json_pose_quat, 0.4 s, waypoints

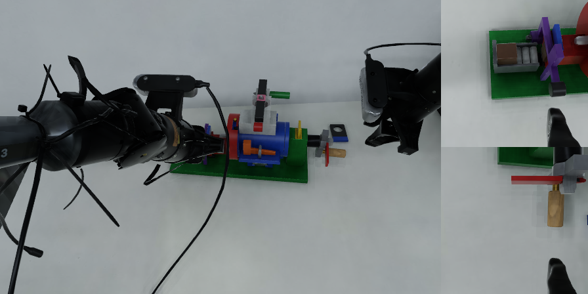R 437 -214 108, 29 31 -91, 96 -15 25, 31. L 399 93 127, 64 -15 -76, -20 -98 3, 28. Camera -12 20 547, 69 4 -72, 0 -100 -5
{"right": {"position": [0.437, -0.214, 0.108], "rotation": [0.019, -0.725, -0.653, -0.216], "gripper": 0.031}, "left": {"position": [0.399, 0.093, 0.127], "rotation": [0.047, 0.933, -0.088, 0.346], "gripper": 0.028}}

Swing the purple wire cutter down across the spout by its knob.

{"done": true}
